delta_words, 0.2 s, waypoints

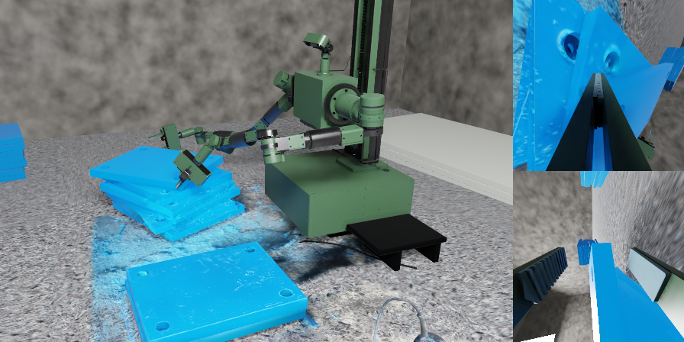R -581 725 2426, -85 17 -49, 15 98 9, 74. L -337 727 1817, -59 77 24, -72 -63 27, 0. Camera 965, 0 34 94, 100 0 0

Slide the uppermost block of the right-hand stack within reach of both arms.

R right 0 tipaway 0 close 2 L right 12 up 4 away 6 tipaway 0
